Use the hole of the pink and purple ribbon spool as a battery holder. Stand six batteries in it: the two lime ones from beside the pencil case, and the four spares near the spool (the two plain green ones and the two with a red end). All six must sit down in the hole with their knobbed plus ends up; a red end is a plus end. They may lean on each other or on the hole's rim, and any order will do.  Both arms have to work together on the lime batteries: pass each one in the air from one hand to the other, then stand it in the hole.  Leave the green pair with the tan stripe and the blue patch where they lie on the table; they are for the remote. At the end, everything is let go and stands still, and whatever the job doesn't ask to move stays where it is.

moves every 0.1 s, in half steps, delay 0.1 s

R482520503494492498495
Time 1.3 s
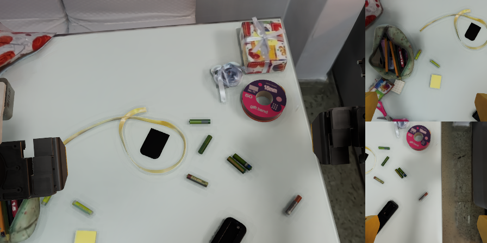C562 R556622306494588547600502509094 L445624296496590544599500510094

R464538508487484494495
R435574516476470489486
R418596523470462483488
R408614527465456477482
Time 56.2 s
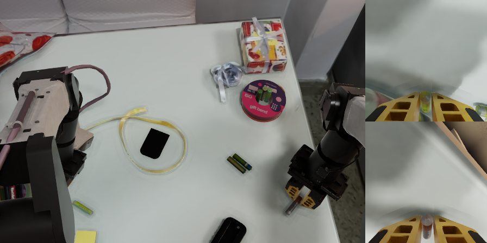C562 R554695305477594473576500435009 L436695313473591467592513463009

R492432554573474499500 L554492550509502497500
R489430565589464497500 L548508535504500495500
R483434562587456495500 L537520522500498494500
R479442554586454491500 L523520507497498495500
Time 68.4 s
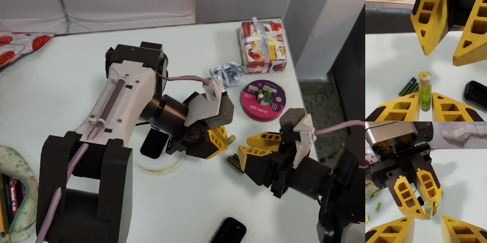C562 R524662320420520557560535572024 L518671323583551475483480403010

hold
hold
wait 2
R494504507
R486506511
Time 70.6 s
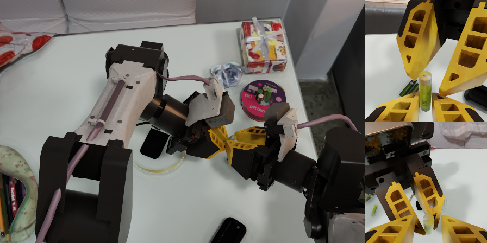C562 R519664323420521556560535572024 L518670323583551476483481403010

L498502501
L498502501
L498502501
L498504501
L498504501
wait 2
R501500498500500500483
R501500498500498500483
R499500498500498500493
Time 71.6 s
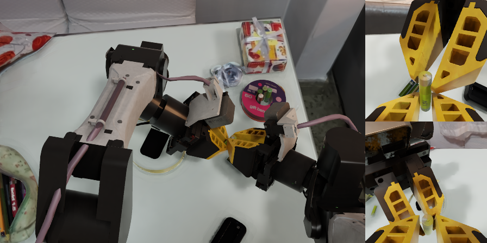C562 R519664323420521557560535572011 L518670323583551475483481403010

hold
hold
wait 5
L500502500498500501513
L500502500498500501513
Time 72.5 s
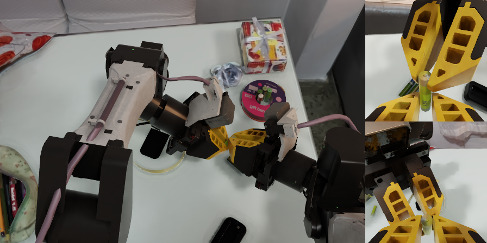C562 R519664323420521556560535572009 L518670323583551475483481403012

L499502502500500500509
hold
R503500503
R503500503
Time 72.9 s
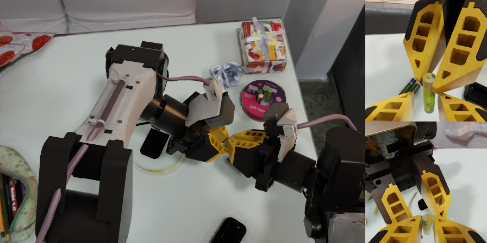C562 R519664323419521555559535573009 L518670323583551475483481403022

R528500504499512496500 L477490508498498501500
R550500507501518490500 L452478513497498503500
R584504540506544473500 L427486513483482522500
R605508574511564455500 L411506511470468543500
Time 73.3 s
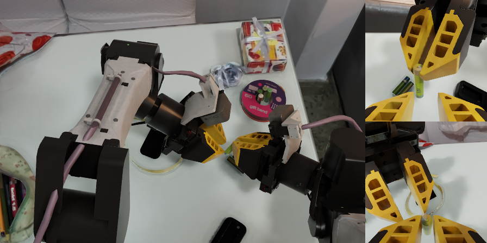C562 R523666323422525558563537569009 L515668322582551474485475404022

R615514597511576443500 L409522491452454561500
R625520605508582438500 L411518477444442569500
R611518588506570445500 L409514470445432571500
R593524566499558454500 L406512474448424574500
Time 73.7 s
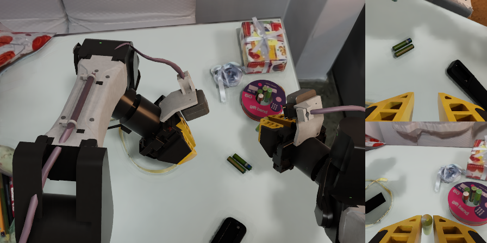C562 R537667336452537580588515546009 L502672321572565476513453413022

R560522535497538470500 L404516473449416572500
R536512519499524481500 L404520473453410572500
R522506509501514490500 L404520473458404571500
R513504506500510494500 L404518473462400570500
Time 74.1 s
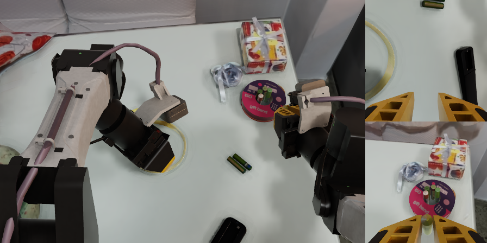C562 R546670342472543586595502530009 L490675316554582482560448440022

R509502505499506496500 L403516475470396566500
R507502504501506498500 L401516474476392566500
R503502503 L399516474483390564500
L399514474487388563500
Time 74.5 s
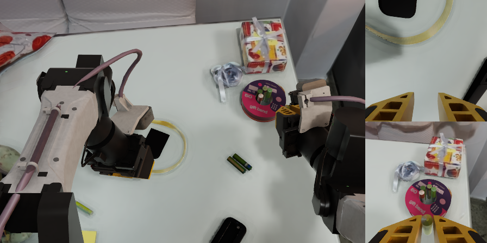C562 R547670342475544586596501528009 L478679312533594489593466484022

L399512474492386560500
L397512475499384558500
L397512473506382556500
L397510473510382555500
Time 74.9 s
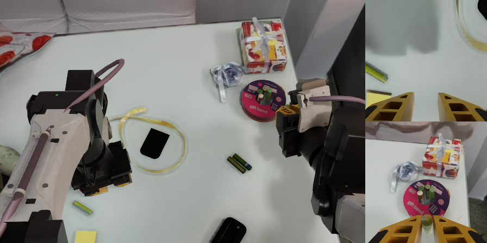C562 R547670342476544587596500527009 L466682308511599496593492536022

L404514473515390553500
L407518476518396549500
L429528481514424538500
L447534488509450526500
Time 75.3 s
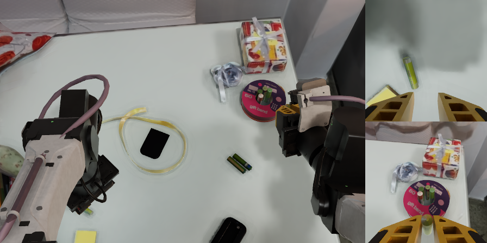C562 R547670342476543587596500527009 L455687305489599501565506576022

L464522493507472519500
L473512492502484515500
L478506491498490512500
L479504494499492510500
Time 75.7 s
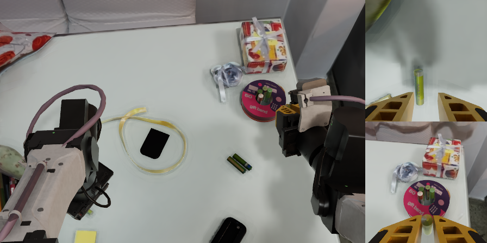C562 R547670342476543587596500527009 L452690304484599503553506584022

L479504494499494510500
L481504494499494510500
L483502495500496508500
L489502497500496506500
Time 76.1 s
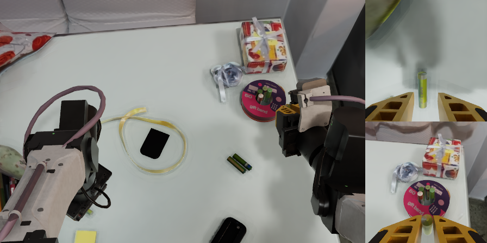C562 R547670342476543587596500527009 L451690304481598503552508585022

L492500498
hold
hold
hold
